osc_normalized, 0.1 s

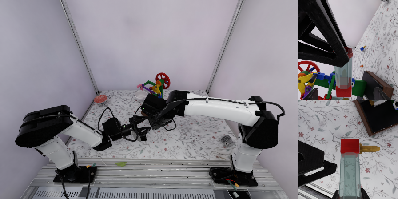R 187 -16 203, 42 20 -88, 44 -90 0, 24. L 204 32 181, 42 -91 -1, -27 -12 -96, 68. Camera -176 4 666, 77 2 -64, 1 -100 -2

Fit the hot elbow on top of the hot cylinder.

[0.000, 0.000, 0.000, 0.000, 0.000, 0.000, 1.00, 0.008, -0.023, 0.001, 0.000, 0.000, 0.000, -0.46]
